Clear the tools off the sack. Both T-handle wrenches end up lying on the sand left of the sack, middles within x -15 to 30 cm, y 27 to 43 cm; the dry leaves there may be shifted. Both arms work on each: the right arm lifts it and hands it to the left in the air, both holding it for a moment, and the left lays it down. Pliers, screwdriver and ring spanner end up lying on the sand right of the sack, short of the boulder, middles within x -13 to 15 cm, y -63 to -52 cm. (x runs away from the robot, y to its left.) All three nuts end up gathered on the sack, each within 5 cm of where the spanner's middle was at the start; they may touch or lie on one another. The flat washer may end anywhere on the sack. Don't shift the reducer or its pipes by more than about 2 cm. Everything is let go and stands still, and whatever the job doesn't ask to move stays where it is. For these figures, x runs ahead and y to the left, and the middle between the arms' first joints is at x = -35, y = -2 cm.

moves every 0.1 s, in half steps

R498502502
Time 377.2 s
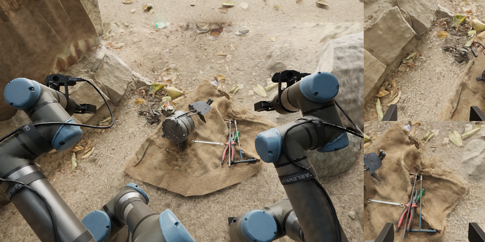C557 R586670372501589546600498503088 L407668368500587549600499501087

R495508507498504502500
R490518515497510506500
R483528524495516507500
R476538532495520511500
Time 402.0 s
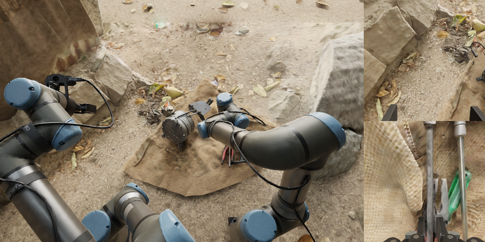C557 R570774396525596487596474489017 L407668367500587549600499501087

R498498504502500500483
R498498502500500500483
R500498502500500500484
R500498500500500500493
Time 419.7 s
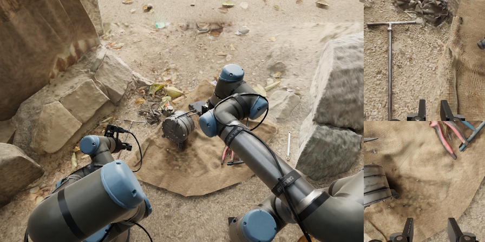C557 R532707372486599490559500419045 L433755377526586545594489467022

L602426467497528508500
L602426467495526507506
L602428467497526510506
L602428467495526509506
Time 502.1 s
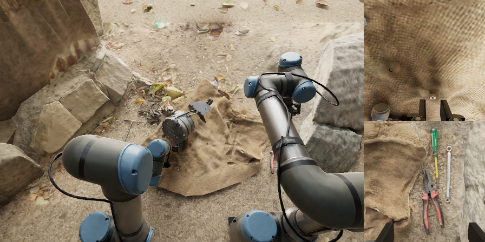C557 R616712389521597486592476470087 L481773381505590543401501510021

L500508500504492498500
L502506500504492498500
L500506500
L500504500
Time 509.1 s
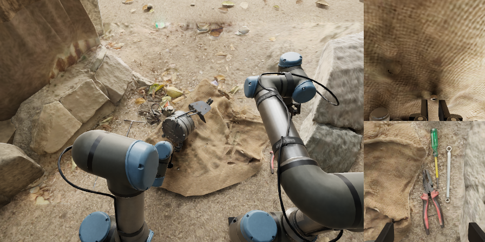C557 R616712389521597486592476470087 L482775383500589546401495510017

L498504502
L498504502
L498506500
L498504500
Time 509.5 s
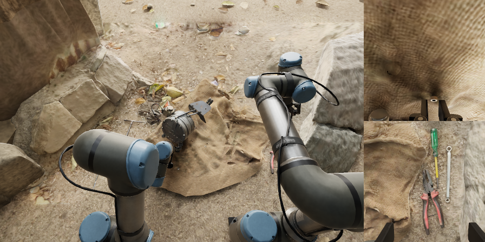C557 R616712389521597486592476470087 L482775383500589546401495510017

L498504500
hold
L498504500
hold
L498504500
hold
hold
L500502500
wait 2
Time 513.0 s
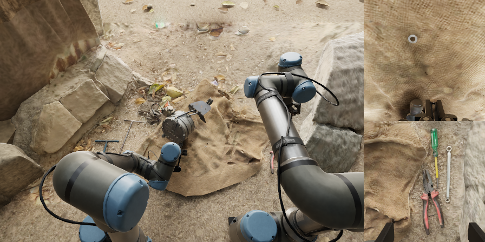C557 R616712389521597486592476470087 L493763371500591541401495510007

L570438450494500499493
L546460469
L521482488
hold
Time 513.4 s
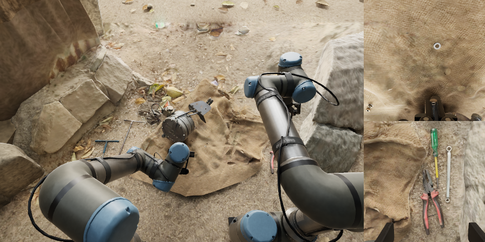C557 R616712389521597486592476470087 L500757366500592539401496510007

hold
L511498511
L540500539
L580506574
L617516600500502502493
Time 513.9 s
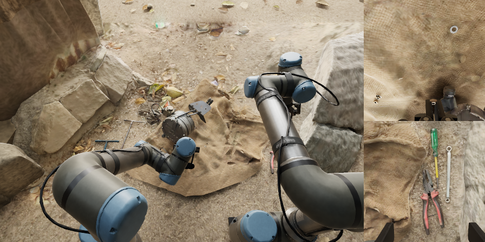C557 R616712389521597486592476470087 L510757374500592540401496510007

L641530607
L649542602500502504493
L641550586
L617546566502502502493
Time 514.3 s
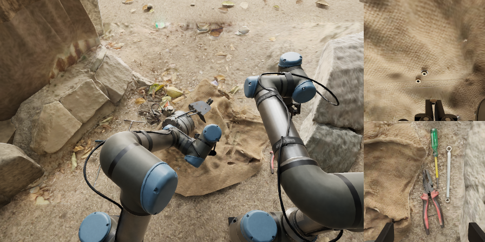C557 R616712389521597486592476470087 L535765392499592540401494511007

L576534539
L536516516
L510504503
hold
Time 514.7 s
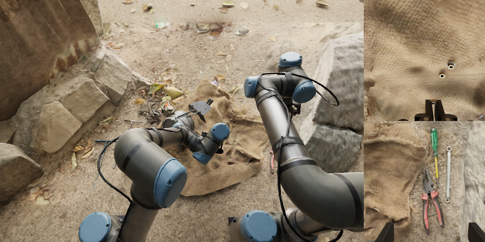C557 R616712389521597486592476470087 L542768396499592540401494512007

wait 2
L500508504
L499516508
L501522512
L501520512
L499518510
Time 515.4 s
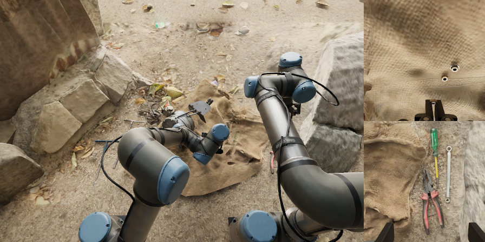C557 R616712389521597486592476470087 L543771397499592540401494512007

L499516510
L499514508
L499510506
L498504504500500500514
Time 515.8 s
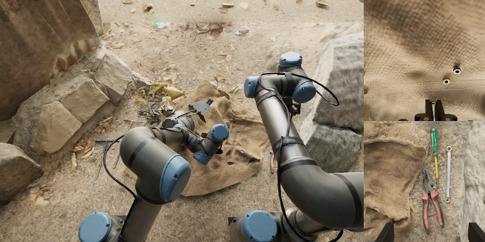C557 R616712389521597486592476470087 L543774398499592540401494511007

L498502504500500500514
L500502502500500500514
L500500502500500500505
hold
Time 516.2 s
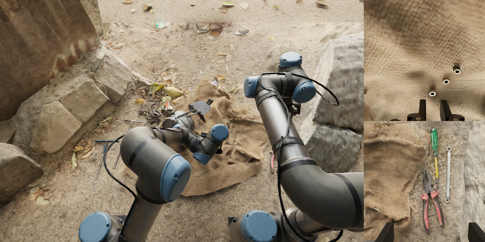C557 R616712389521597486592476470087 L543774399499592540401494511021

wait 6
L499482492
L500464484
L496434467496500498509
L491418455492500497509
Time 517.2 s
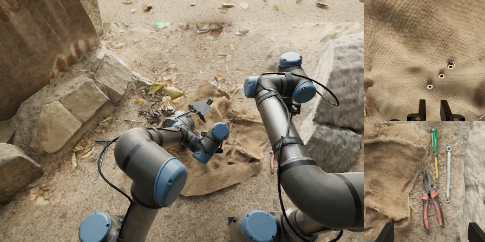C557 R616712389521597486592476470087 L542766395499592539401494512026

L488404446488500497518
L486402448488500497510
L488402448488500497519
L486402446488500497510
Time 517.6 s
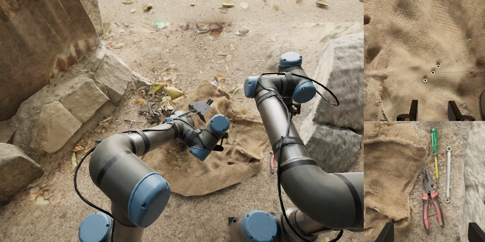C557 R616712389521597486592476470087 L539748386501595532401497512045

L486404448488498497519
L486402448489498495510
L491438469492500497509
L497472488
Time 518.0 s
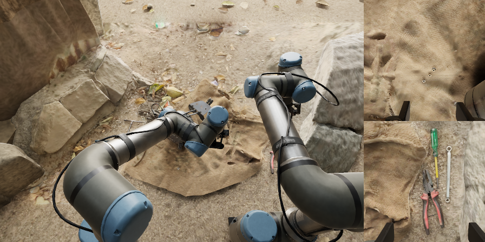C557 R616712389521597486592476470087 L537734378503597526401500512060

hold
hold
hold
hold
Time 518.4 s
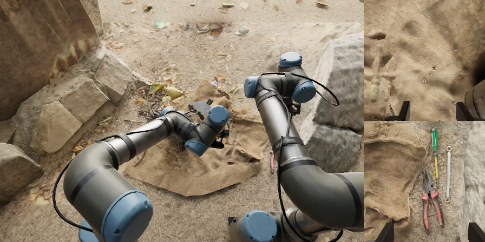C557 R616712389521597486592476470087 L537734378503597526401500512060

hold
hold
hold
hold
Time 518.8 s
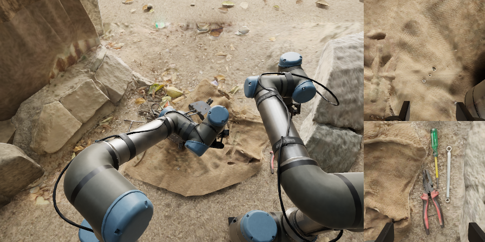C557 R616712389521597486592476470087 L537734378503597525401500512060

hold
hold
hold
hold
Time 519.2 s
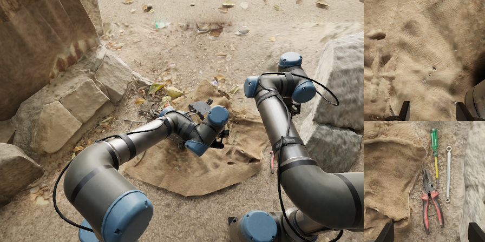C557 R616712389521597486592476470087 L537734378503597525401500512060

done
